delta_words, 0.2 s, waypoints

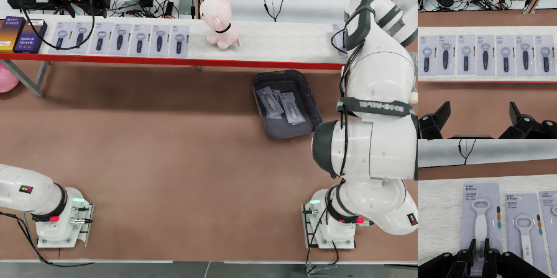R 534 735 703, -3 91 40, 100 4 -3, 17. L -333 555 626, 0 97 24, 100 0 -2, 88. Camera 1075, 2 92 40, 100 -2 0

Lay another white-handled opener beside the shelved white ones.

R left 1 down 2 near 2 tipaway 0 close 17 L tipaway 0 open 1
